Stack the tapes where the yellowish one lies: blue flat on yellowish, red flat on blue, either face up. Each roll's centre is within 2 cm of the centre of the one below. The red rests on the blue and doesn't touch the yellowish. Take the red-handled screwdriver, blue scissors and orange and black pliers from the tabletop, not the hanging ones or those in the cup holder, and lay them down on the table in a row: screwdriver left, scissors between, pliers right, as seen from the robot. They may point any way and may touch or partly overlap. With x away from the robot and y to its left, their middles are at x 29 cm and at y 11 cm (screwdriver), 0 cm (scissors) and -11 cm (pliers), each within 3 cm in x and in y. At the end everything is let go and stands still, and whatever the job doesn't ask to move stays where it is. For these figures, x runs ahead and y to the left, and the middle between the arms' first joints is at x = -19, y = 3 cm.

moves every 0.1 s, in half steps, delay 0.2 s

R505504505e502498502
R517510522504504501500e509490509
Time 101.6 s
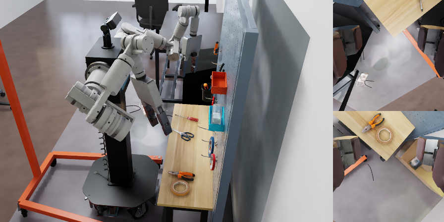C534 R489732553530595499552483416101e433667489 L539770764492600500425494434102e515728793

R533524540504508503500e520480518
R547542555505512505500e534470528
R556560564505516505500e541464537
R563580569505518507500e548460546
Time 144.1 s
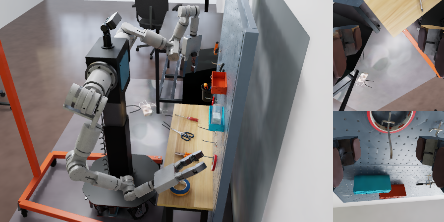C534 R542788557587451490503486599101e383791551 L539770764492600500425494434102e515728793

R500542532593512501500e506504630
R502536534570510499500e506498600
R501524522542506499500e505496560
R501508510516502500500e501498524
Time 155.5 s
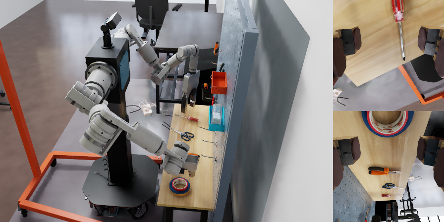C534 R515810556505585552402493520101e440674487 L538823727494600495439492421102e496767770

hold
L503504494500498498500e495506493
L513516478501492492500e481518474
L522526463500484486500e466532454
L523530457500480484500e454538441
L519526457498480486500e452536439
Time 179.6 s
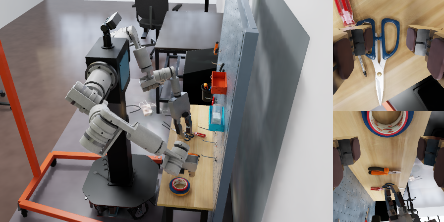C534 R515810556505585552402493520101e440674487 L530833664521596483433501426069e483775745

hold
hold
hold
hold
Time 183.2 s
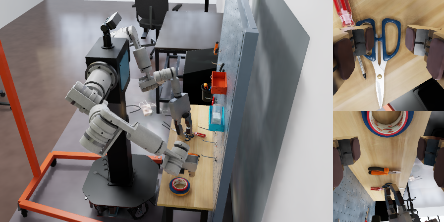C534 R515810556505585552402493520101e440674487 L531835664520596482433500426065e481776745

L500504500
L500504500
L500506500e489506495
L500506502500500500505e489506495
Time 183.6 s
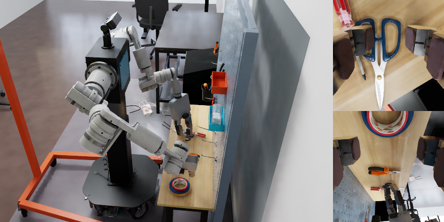C534 R515810556505585552402493520101e440674487 L531836664520596482433500426064e481777746

L500506502
L500504500
L500504500
L500504500
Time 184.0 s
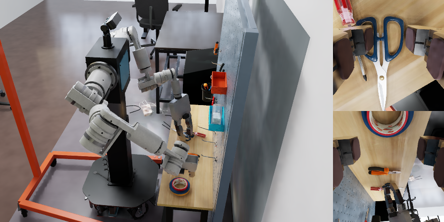C534 R515810556505585552402493520101e440674487 L532837665521596482433501426067e480778746

L498506500
L500506500
L500500500
L500500500
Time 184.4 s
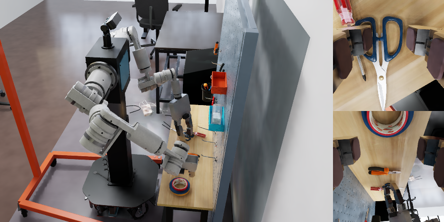C534 R515810556505585552402493520101e440674487 L532837664521596482433501426067e480778745

L501502496
L500500500
L500498500
hold
L500498500500500500493
L500498500500500500493
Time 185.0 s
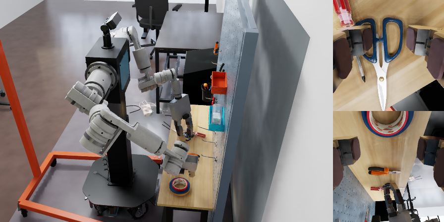C534 R515810556505585552402493520101e440674487 L532837665521596482432501427067e480777745

L503498492
L506498483
L509498479
L509500477
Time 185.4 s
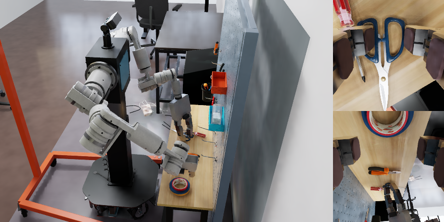C534 R515810556505585552402493520101e440674487 L532837664521596483432501427058e480777744

L509500479
L508500483
L506498485
L506498485
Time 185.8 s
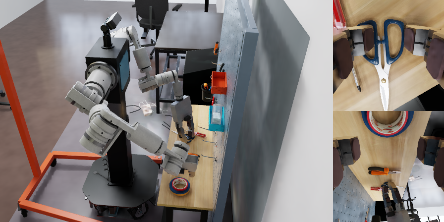C534 R515810556505585552402493520101e440674487 L534837659521596483432501426058e481775741

L506498485
L506500487e514488500
L506500487e516488502
L507498491
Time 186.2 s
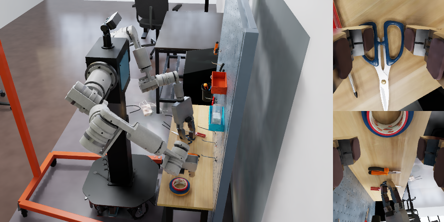C534 R515810556505585552402493520101e440674487 L535837655520596482432500426058e483773739

L505498491
L501500494
L501500494
L503500494
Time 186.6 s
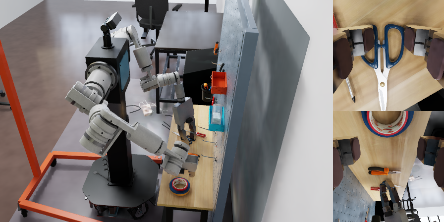C534 R515810556505585552402493520101e440674487 L536837654520596482432501426058e484771738

L503500494
L503500494e511492505
L503498494e513492506
L501500496
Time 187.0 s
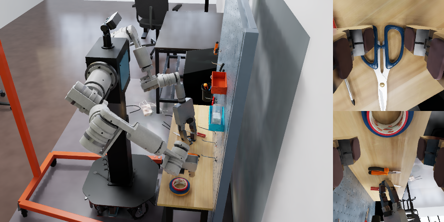C534 R515810556505585552402493520101e440674487 L536837652520596482432500426058e485771738

L504500498
L501500496
L501498496
L501498496
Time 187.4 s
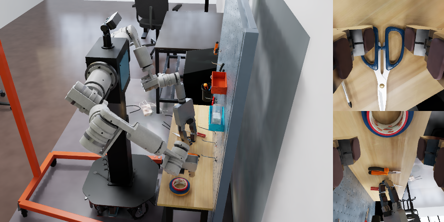C534 R515810556505585552402493520101e440674487 L537837651520596482432500426058e486769738

L501500496
L501500496
L501500496
L501500496
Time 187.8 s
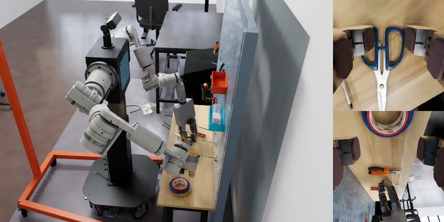C534 R515810556505585552402493520101e440674487 L538837651521596482432501426058e487769737

L501500496
L503498496
Le509496505
Le507496507
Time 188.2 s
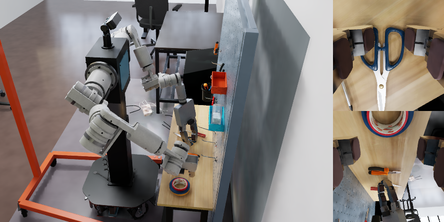C534 R515810556505585552402493520101e440674487 L538837650521596483432501426058e487768737

hold
hold
hold
L505500491498498496500
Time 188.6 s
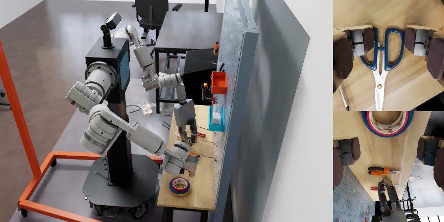C534 R515810556505585552402493520101e440674487 L537837649520596482432500427058e488768737

L512500480495498495500
L510500483495498495500
L510500483495498495500
L511502478495498495500
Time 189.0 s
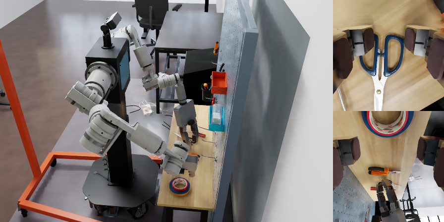C534 R515810556505585552402493520101e440674487 L540836646524595480433501426058e487768737

L511500478497498494500
L510500483498498496500
L506500487498498496500
L507502489498498496500
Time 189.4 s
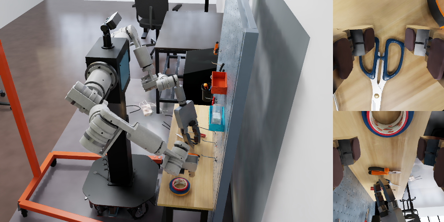C534 R515810556505585552402493520101e440674487 L543836642528593478435502424058e486769736

L506502487
L506502487498498496500
L507500489e485510496
L505502491498500498500
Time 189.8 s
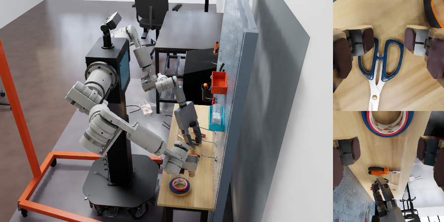C534 R515810556505585552402493520101e440674487 L545836639531592476436502423058e486769736

L502500488
L503500492498498498500
L505500493
L503502496498500498500
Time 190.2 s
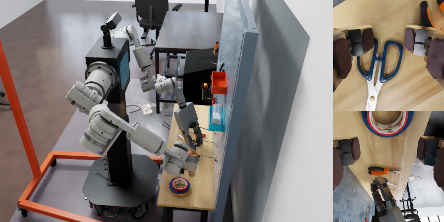C534 R515810556505585552402493520101e440674487 L546836637533591475436502423057e484770735

L503502496
L501502496500498498500
L501500494e489504491
L501500494
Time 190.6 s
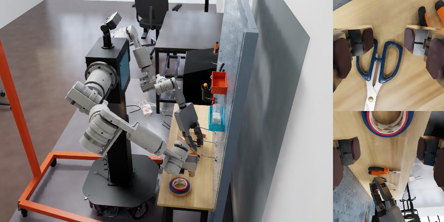C534 R515810556505585552402493520101e440674487 L547836635534590474437502423058e483770735

L500500496
L501502496498500498500
L501502496
L502502498
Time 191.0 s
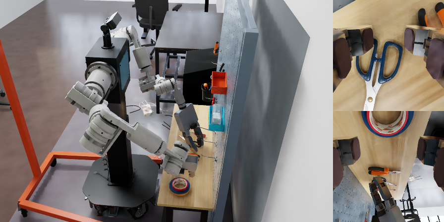C534 R515810556505585552402493520101e440674487 L548835634535590473437502422058e482771734

L501500496
L501500496500498498500
L501500496
L502502498
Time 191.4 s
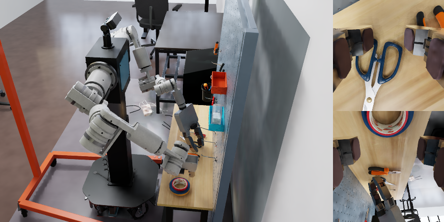C534 R515810556505585552402493520101e440674487 L548835634536589473438502422058e482771734

L501502496
L501500496498500498500e490508497
Le488508499
hold
